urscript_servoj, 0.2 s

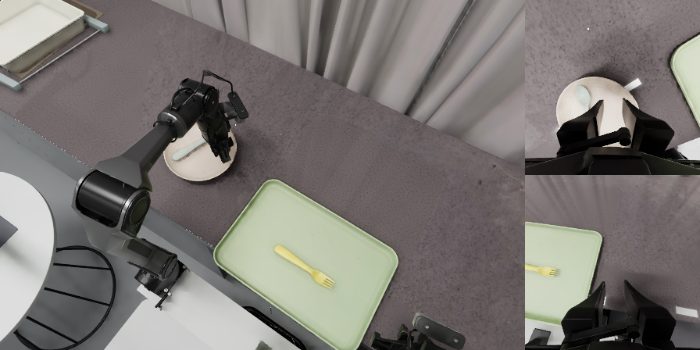R joints 64 34 -31 -34 68 60, 165 -233 91, 62 10 -77, 16 -99 0, 29. L joints 10 87 -70 -3 68 43, 312 335 75, 17 1 -99, -55 -83 -10, 30. Camera -14 -10 802, 38 26 -89, 55 -83 0
servoj([1.1119, 0.5919, -0.5451, -0.6000, 1.1812, 1.0419]) # right
rq_move(181) # right
servoj([0.1731, 1.5246, -1.2302, -0.0439, 1.1790, 0.7541]) # left
rq_move(177) # left

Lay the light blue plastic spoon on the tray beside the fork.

rq_move(178) # right
servoj([0.2793, 1.5328, -1.2186, -0.0366, 1.1750, 0.7684]) # left
rq_move(175) # left
